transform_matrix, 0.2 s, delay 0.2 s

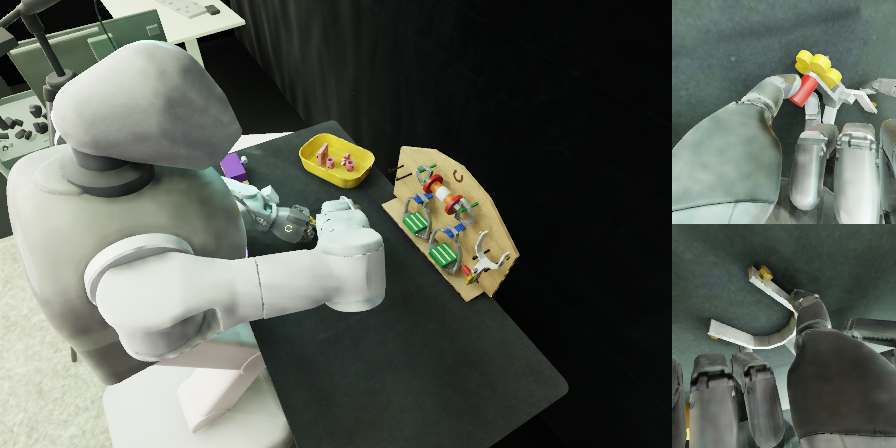R 445 43 17, -1 -1 -100, -84 -55 1, 70, tips -59 -57 202, -58 -142 201, -27 -79 96, -7 -82 91, 12 -87 82. L 371 117 23, 62 44 -65, 59 -81 0, 12, tips -46 84 191, -48 107 192, -26 79 97, -7 82 92, 11 86 82. Camera 86 -554 926, 32 54 -78, 86 -51 0
right matrix: 0.547 -0.837 -0.007 0.445 -0.837 -0.547 -0.005 0.043 0.001 0.009 -1.000 0.017; gripper: 0.070; thumb: -0.059 -0.057 0.202; index: -0.058 -0.142 0.201; middle: -0.027 -0.079 0.096; ring: -0.007 -0.082 0.091; little: 0.012 -0.087 0.082
left matrix: 0.527 0.586 0.615 0.371 0.382 -0.810 0.444 0.117 0.759 0.001 -0.651 0.023; gripper: 0.012; thumb: -0.046 0.084 0.191; index: -0.048 0.107 0.192; middle: -0.026 0.079 0.097; ring: -0.007 0.082 0.092; little: 0.011 0.086 0.082

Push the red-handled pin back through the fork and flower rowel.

right matrix: 0.549 -0.836 -0.011 0.444 -0.836 -0.549 -0.006 0.043 -0.001 0.012 -1.000 0.017; gripper: 0.027
left matrix: 0.528 0.585 0.615 0.372 0.382 -0.811 0.444 0.117 0.759 0.001 -0.652 0.023; gripper: 0.032; thumb: -0.051 0.076 0.195; index: -0.050 0.112 0.194
